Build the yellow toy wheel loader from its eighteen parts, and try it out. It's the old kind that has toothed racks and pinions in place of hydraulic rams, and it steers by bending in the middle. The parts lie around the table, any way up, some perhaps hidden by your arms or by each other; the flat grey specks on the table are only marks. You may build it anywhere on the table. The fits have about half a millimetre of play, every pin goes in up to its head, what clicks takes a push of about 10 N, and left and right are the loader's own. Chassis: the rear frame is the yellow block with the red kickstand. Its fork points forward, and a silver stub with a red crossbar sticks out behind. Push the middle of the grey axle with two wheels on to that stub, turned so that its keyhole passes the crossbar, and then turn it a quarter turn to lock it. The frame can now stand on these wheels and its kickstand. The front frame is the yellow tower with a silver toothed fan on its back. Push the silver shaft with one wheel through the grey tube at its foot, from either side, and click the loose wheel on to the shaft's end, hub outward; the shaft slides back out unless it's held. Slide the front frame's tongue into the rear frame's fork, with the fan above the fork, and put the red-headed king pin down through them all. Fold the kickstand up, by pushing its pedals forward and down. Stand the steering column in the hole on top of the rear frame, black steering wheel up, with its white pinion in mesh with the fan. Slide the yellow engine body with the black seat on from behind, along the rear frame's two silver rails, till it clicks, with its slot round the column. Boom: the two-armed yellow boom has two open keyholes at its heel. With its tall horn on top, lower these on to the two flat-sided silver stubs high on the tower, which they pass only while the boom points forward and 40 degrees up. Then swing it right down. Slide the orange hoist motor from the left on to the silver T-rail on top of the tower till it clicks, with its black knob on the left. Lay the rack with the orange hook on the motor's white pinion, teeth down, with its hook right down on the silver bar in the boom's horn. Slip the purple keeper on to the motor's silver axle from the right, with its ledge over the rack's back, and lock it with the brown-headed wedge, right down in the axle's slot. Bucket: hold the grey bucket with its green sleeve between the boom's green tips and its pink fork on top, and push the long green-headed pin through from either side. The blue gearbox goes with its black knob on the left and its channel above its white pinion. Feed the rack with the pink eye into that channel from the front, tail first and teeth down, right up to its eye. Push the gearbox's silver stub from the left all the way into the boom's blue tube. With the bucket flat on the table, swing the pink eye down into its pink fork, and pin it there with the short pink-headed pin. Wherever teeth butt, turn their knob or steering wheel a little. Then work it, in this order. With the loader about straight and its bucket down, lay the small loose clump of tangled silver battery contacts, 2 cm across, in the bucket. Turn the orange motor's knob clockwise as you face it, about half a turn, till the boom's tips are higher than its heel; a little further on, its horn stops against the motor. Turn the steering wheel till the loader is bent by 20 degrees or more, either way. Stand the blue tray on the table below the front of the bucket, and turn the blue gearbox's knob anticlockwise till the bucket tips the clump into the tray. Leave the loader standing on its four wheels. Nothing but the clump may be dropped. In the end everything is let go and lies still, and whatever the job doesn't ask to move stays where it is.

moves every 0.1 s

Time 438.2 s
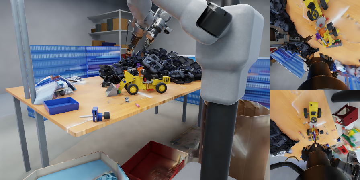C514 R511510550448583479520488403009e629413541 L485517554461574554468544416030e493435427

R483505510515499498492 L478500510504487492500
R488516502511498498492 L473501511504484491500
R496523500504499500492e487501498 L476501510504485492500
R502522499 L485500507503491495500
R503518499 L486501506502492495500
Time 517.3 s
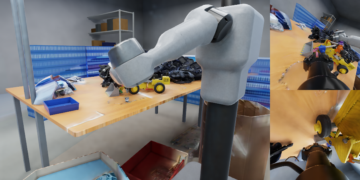C514 R458565552432557454538475411000e590493559 L478560522495540592581448527011e498513365

R500499498 L498502498
R500499498 L499502499
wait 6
L499500500
L499501499
L499500501
L499500502
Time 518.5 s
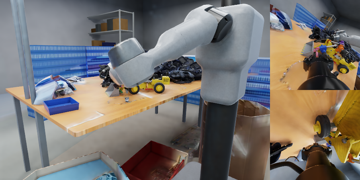C514 R458565552432557454539475411000e590493559 L478561522495540592581448528011e498513365

L499500503
L498499503
L498499504
L498499504
L498499504
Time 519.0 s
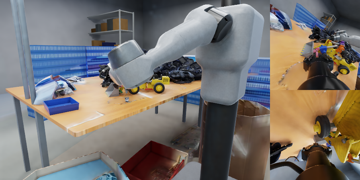C514 R458565552432557454539475411000e590493559 L477561524495540592581448528011e498515366

L498499504
L499499503
hold
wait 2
R500500499 L499499502
R500500499 L498500504
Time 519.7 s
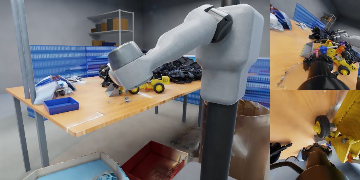C514 R458565551432557454539475411000e590493559 L476560525495540592581448528011e497515367

R501501498 L498500505
L498500505
R501500498 L498500505
R501500497 L497499505
R502500495 L497499505
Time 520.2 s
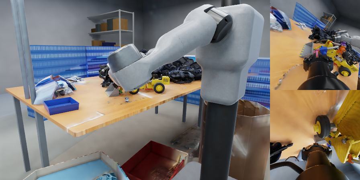C514 R458565552431557455537476411000e590493560 L476561527495540591581448527011e497517369

R502500493 L497499505
R502500491 L497499504
R501500489 L497499504
R501500488 L497499503
R501500488 L497499502
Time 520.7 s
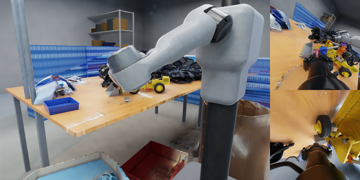C514 R458565554431558457536476410000e591493560 L476561528495540591581448527011e497517370

R502500487 L497499501
R502500487 L497499501
R502500487 L497499501
R501500487 L497499501
R501500487 L497499501
R501500487 L497499501
R500500489 L498498499
R499501492 L499497496
R499501492 L499497496
R500502494 L500497498
R501502496 L500497500
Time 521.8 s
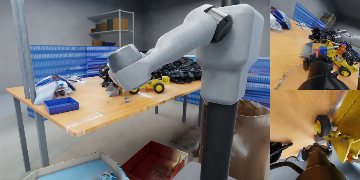C514 R458564552431557455538475411000e590493559 L476561527495540591581448528011e497517370

R501502497 L499497500
R501502497 L499497500
R501502497 L499497500
R501502497 L499497501
R501502497 L499497501
R501502497 L499497500
R501502497 L499497500
R501502497 L499497501
R501501497 L499497501
R501501497 L499498501
R500502499 L500497500501500500517
R500502500 L500497499501500500517
L500498499501500500514
R500501503
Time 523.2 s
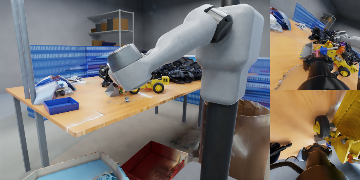C514 R458565551432557454539474412000e590493559 L476560527495539592581448527026e497516369

R500501503
R500501503
R500501503
R500501504
R500501504
R500501504
R500501504
R500500504
R500500504
R500500504
R500500504
R500500504
R500500504
R500501504
R500500504
R500500503
R500500503
R500500503
R500500503
R500500503
R500500503
R500500503
R500500502
R503498505 L501498496
R506495507 L501496492
R511490511 L501493485
R514486512 L502492480
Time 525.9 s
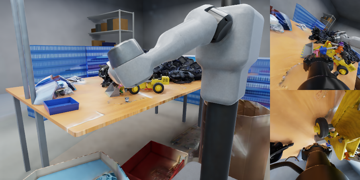C514 R461563554432557454539474411000e593492561 L476558522495539592581448527027e498513365

R517484515 L504488476499500498500
R519483515 L507485474497500496500
R520480516498501500540 L515477486493499495500
R521477516496502500540 L523472497490499494500
R517472512495503500540 L532470511489501498500
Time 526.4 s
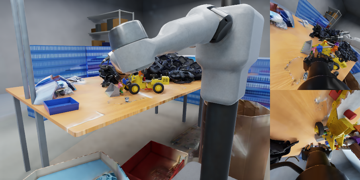C514 R471554562431556453536471412033e603487566 L483550514496552585576445536027e498504361

R513467508494503500539 L531478516486501502500
R507475503495502500527 L526484515492502501500
R508475504497503500515 L523490514493502503500
R511470503497504499500 L523501512488501505500
R508471503498503500500 L526498514492502503500e483500533
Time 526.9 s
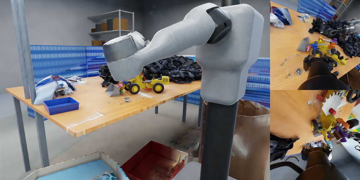C514 R476540565429553454531464412065e612481570 L494547520494568573578457546027e491511376

R508471500499505500500 L522501511494501504500e485495529
R512470500500508498500 L520509508491500506500
R512467499501506498500 L525508510492502504500
R512467494502506498500 L523509509495501504500
R514467495503509497500 L520513507495498505500e493500529
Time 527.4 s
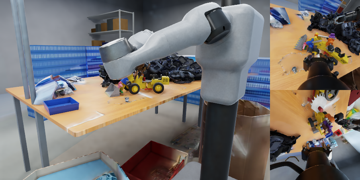C514 R482527565426557465516464408065e624474572 L503551523486575564580470552027e486513391

R517463494503510498500 L524517506495499505500e493499532
R510476492502505499500e517478499 L516510504497500503500
R512479491504506499500e518475497 L516515504498498503500
R518477495507511497500 L518521505499496505500
R517475491506509498500 L524524504498498503500e501509523
